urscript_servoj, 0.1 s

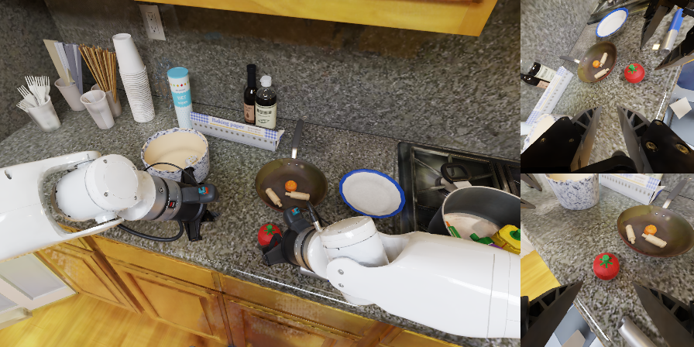R joints 30 -51 -32 -121 130 21 -32, 451 14 67, 48 40 -78, 61 -80 -3, 77. L joints -67 -24 65 -124 -65 34 -19, 467 169 131, 54 -34 -77, -83 -34 -44, 25. Camera 87 -15 668, 68 15 -72, 21 -98 0
servoj([0.5177, -0.8917, -0.5614, -2.1194, 2.2693, 0.3679, -0.5606]) # right
rq_move(5) # right
servoj([-1.1681, -0.4233, 1.1260, -2.1610, -1.1385, 0.5980, -0.3317]) # left
rq_move(174) # left

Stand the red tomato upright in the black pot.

servoj([0.5255, -1.0034, -0.5050, -2.0591, 2.4509, 0.3799, -0.6802]) # right
rq_move(2) # right
servoj([-1.2288, -0.3788, 1.1753, -2.1735, -1.0445, 0.5773, -0.3848]) # left
rq_move(175) # left
